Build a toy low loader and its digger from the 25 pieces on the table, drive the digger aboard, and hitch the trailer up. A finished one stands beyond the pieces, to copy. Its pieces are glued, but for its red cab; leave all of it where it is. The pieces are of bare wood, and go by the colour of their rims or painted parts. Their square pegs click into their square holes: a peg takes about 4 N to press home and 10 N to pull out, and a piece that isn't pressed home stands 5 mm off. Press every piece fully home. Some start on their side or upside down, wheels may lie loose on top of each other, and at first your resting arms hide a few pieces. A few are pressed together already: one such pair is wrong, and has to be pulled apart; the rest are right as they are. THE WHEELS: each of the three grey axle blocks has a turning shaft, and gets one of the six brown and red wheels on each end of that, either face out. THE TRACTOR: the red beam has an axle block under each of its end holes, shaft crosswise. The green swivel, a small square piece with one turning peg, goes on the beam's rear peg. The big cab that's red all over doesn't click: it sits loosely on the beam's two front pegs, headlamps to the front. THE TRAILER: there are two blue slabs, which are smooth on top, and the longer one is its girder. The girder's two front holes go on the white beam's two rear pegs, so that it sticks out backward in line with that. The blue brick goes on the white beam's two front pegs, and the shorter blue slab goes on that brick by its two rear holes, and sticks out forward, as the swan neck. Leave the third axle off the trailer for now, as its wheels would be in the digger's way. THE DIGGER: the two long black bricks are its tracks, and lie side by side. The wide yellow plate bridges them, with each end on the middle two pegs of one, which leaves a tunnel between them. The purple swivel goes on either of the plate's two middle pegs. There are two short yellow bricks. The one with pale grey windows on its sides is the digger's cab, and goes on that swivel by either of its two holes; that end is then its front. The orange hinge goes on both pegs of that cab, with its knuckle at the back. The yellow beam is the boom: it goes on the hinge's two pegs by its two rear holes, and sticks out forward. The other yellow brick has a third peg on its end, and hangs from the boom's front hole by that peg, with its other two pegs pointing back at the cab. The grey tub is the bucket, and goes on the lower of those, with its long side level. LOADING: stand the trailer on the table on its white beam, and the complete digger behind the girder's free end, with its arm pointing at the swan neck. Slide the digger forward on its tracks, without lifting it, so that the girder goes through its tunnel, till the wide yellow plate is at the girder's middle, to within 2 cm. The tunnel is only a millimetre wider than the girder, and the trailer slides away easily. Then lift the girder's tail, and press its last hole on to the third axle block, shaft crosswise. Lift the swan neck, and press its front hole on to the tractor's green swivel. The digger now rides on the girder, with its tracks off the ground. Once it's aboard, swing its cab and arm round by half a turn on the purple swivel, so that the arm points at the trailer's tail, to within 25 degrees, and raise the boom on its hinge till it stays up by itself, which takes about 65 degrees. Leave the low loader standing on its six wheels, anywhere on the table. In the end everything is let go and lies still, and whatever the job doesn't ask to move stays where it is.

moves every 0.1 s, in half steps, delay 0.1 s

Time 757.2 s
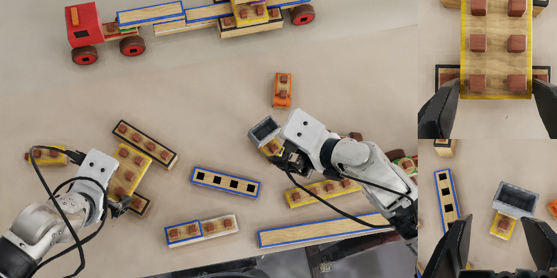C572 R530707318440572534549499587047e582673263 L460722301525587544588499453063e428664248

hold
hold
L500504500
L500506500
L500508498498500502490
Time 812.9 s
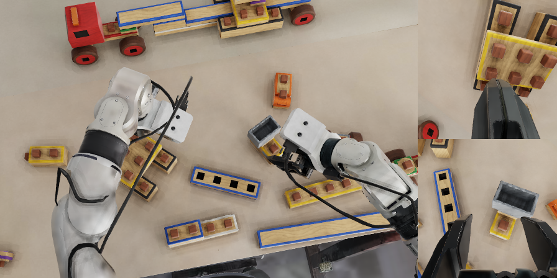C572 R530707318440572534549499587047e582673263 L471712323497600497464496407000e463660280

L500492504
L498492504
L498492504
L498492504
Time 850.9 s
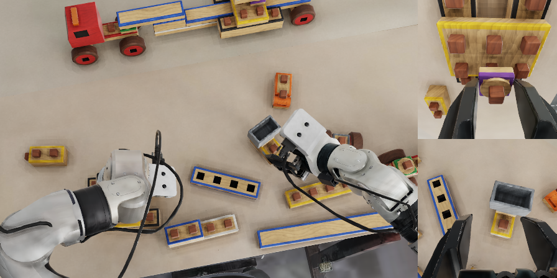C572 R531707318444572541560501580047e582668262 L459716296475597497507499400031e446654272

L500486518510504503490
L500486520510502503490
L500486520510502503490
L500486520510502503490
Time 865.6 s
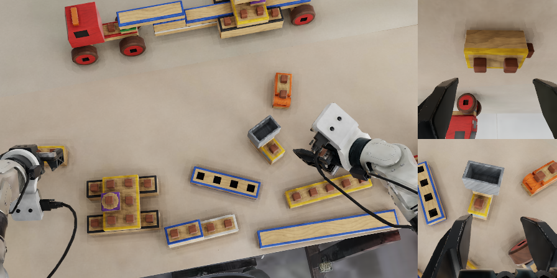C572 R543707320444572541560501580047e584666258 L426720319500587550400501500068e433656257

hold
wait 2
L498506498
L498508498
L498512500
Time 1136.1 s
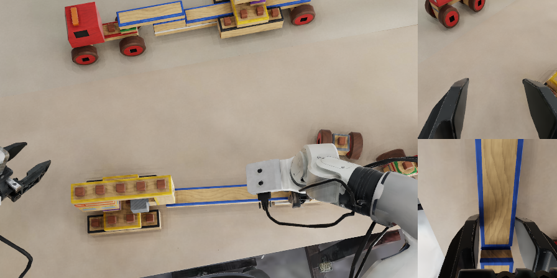C572 R538722301500600498495502600031e568653276 L430706314551551570581499442049e426667242

R506502501
R504500500
hold
hold
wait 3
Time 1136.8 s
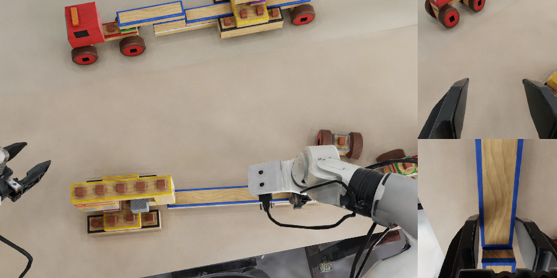C572 R539722301500600498495501600031e569653275 L430706314551551570581499442049e426667242

hold
R502500502
R502502502
R500504502
R500504502
R500504502
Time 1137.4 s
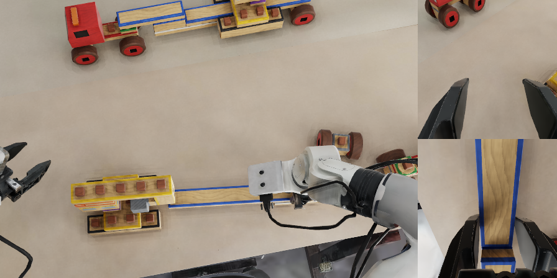C572 R539723301500600499495501600031e569653275 L430706314551551570581499442049e426667242

hold
hold
hold
hold
hold
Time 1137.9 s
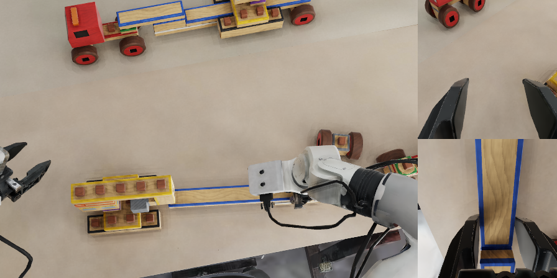C572 R539723301500600499495501600031e569653275 L430706314551551570581499442049e426667242

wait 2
R500502498
hold
R498502498
hold
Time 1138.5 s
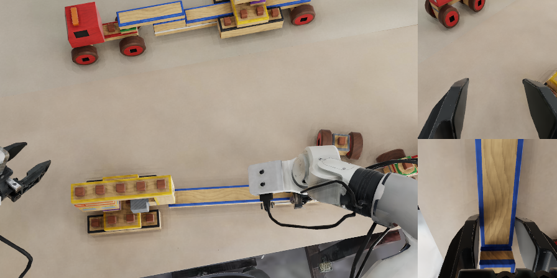C572 R539723301500600499495501600031e569653276 L430706314551551570581499442049e426667242

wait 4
R498502498
R498502498
hold
hold
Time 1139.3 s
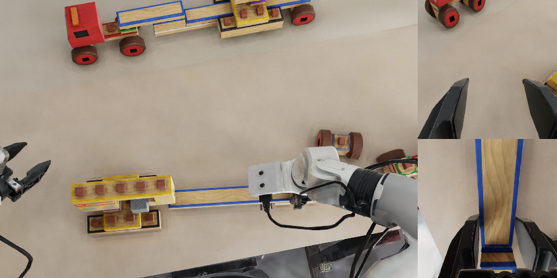C572 R539724301500600499495501600031e569654276 L430706314551551570581499442049e426667242

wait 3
R500500500
R500502500
R500504500
R500506500
hold
hold
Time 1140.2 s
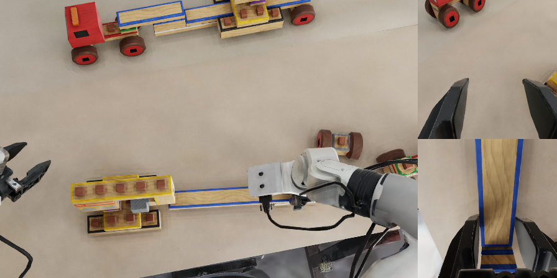C572 R539725301500600499495501600031e569654276 L430706314551551570581499442049e426667242

hold
hold
R500502502
R502504500502502500490
R502506498
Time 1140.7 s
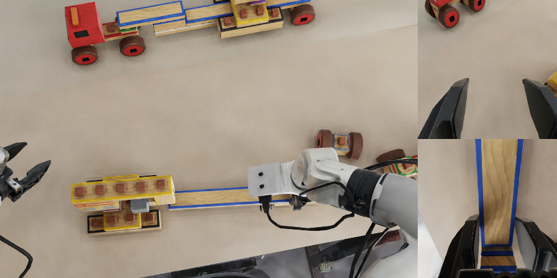C572 R539725301500600499495501600031e569654276 L430706314551551570581499442049e426667242

R502508496498502500490
R505510494
R505514493
R505516491496502498490
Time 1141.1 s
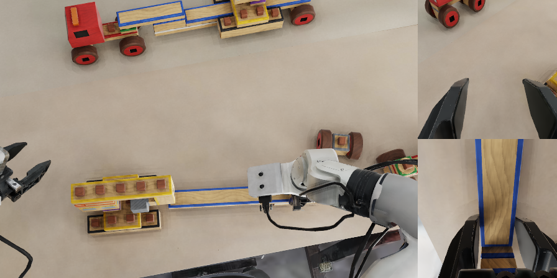C572 R539726301500600500496500600031e569655276 L430706314551551570581499442049e426667242

R505516489494502497490
R507514489494502497490
R507510489
R505510489
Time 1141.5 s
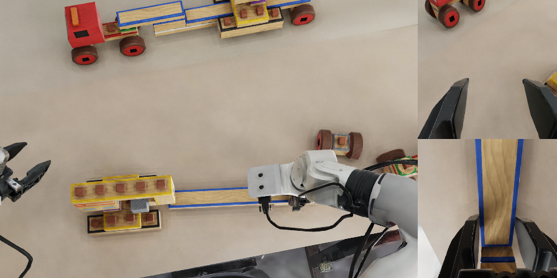C572 R539726301500600500496500600031e568655276 L430706314551551570581499442049e426667242

R505510489
R507510489
R507510489
R505510489
R507510489
R507510489
R505510489
R505510489
R507510489
R507510489
R503504494498500500490
R500498500500500500490
R502500500500500500517
R502500498500500500517
R502500500500500500514
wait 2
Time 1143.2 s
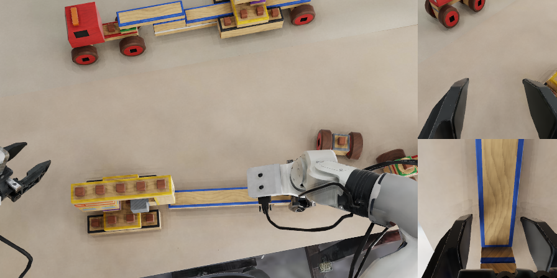C572 R539726301500600500496500600046e569655276 L430706314551551570581499442049e426667242

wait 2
R502490498
R502482498
R502468498
R500460498
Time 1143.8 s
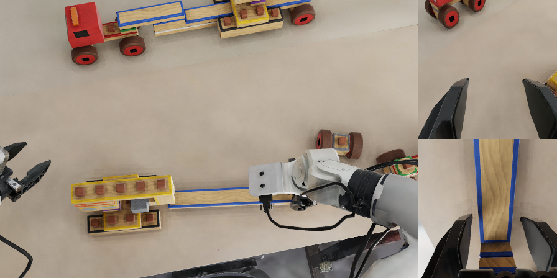C572 R540724301500600500496500600046e569654275 L430706314551551570581499442049e426667242

R498470500
R498486500
R498496500
R498496500
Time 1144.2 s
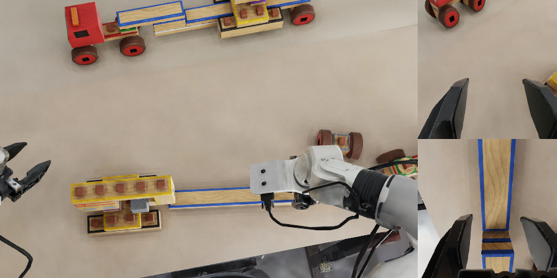C572 R540721300500600499497501600046e570651274 L430706314551551570581499442049e426667242

R498496502
R498496502
R498496502
R498496502
R498496502
R498496502
R498496502
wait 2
R508468501499500506509
R516440502499500512509
R520424502500498514505
R512456497499496508500
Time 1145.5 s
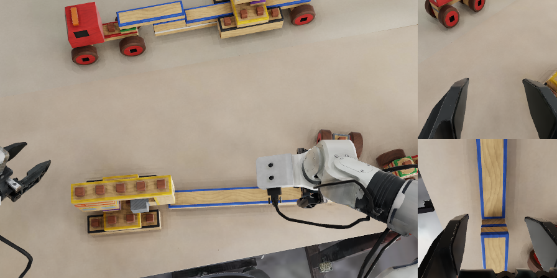C572 R542711301494600500498500600055e573650269 L430706314551551570581499442049e426667242

R530474499498496520500
R550482502496498534500
R566488505497498542500
R558500505498494538500
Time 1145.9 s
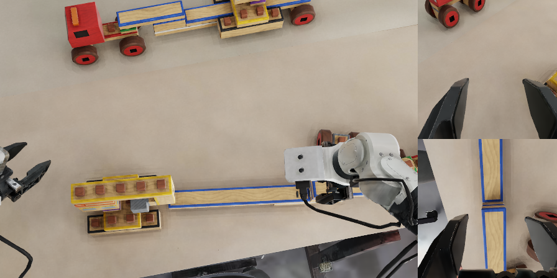C572 R549707301476597499499501600055e579650262 L430706314551551570581499442049e426667242

R542502505499494528500
R530508503501496524500
R522514502500498520500
R522518502500500518500
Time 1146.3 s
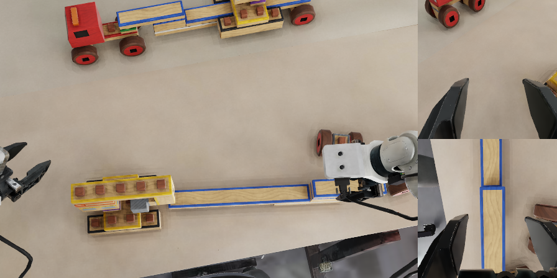C572 R556709302462592497496501600055e581653259 L430706314551551570581499442049e426667242

R516514502498502514500
R512512501499502512500
R510512501499500510500
R512512501499500510500
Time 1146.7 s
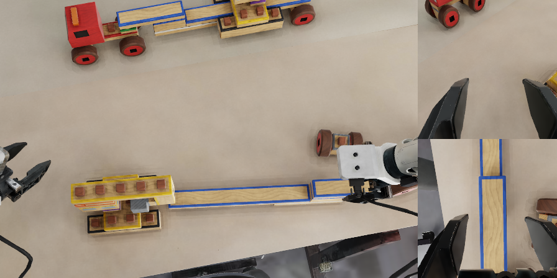C572 R559711302456590497496501600055e582655260 L430706314551551570581499442049e426667242

R512510501499502510500
R512508501499502510500
R506506501499502506500
R504504500
